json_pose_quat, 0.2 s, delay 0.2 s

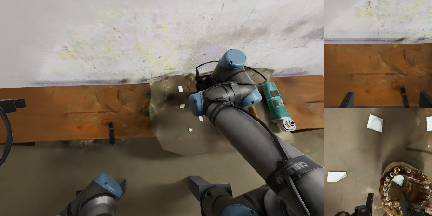R 519 -294 81, 0 0 -100, 100 1 0, 40. L 375 355 423, 50 0 -87, 1 -100 0, 87. Camera 240 -38 736, 33 -2 -95, -4 -100 1
{"right": {"position": [0.519, -0.294, 0.081], "rotation": [0.000, -0.705, -0.710, -0.001], "gripper": 0.040}, "left": {"position": [0.375, 0.355, 0.423], "rotation": [0.001, -0.966, -0.003, -0.258], "gripper": 0.087}}

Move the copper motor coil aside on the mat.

{"right": {"position": [0.519, -0.296, 0.059], "rotation": [0.000, -0.710, -0.704, 0.000]}, "left": {"gripper": 0.088}}
